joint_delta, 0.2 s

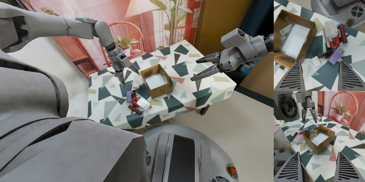R joints -10 -57 -42 -113 36 -41 54, 495 -9 211, 11 76 -64, 99 -14 0, 118. L joints -75 67 153 -90 -15 -20 -57, 460 362 124, -1 -19 -98, -87 48 -9, 119. Base. Head 25 54. Camera 29 48 643, 52 36 -78, 32 -92 -22

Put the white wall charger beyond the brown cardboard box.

L549480487551426521506500 B500500500
